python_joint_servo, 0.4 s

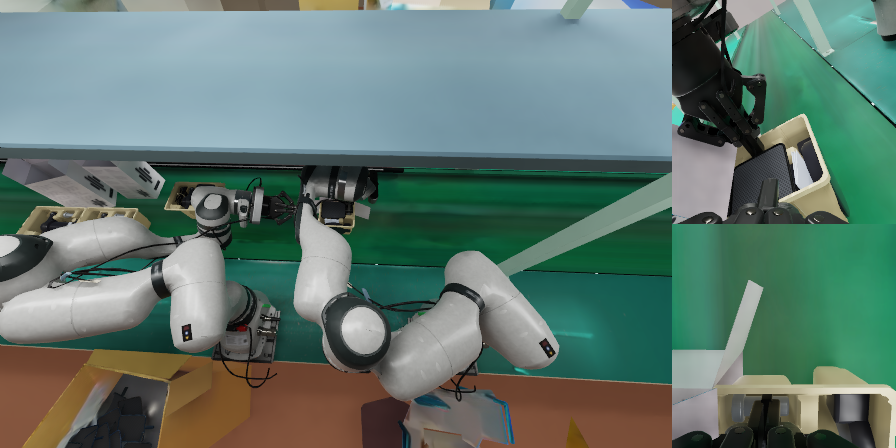R joints -60 -81 91 -129 84 96 81, 391 -8 105, -1 0 -100, -100 0 1, 7. L joints -72 -69 110 -163 4 149 142, 342 169 163, 6 -95 -29, -86 10 -50, 0. Camera -100 -1 923, 46 4 -89, 5 -100 -2
right.servo_j([-1.052, -1.411, 1.594, -2.252, 1.460, 1.684, 1.410])
right.gripper.move(0.007)
left.servo_j([-1.258, -1.210, 1.913, -2.842, 0.067, 2.599, 2.470])
left.gripper.move(0.000)

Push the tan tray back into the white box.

right.servo_j([-1.055, -1.396, 1.599, -2.252, 1.451, 1.698, 1.408])
right.gripper.move(0.017)
